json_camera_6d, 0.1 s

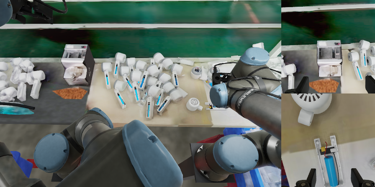R 395 37 799, 1 51 86, 19 -84 50, 58. L -339 -240 532, 2 2 100, 100 2 -2, 88. Camera 764, 0 -51 -86
{"right": {"position": [0.395, 0.037, 0.799], "rotation": [-0.982, -0.154, 0.108, 0.188, -0.844, 0.503], "gripper": 0.058}, "left": {"position": [-0.339, -0.240, 0.532], "rotation": [0.017, -1.000, 0.016, 1.000, 0.017, -0.016], "gripper": 0.088}}

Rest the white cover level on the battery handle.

{"right": {"position": [0.391, 0.014, 0.802], "rotation": [-0.946, -0.267, 0.184, 0.323, -0.810, 0.489], "gripper": 0.058}, "left": {"position": [-0.339, -0.240, 0.532], "rotation": [0.017, -1.000, 0.016, 1.000, 0.017, -0.016], "gripper": 0.088}}
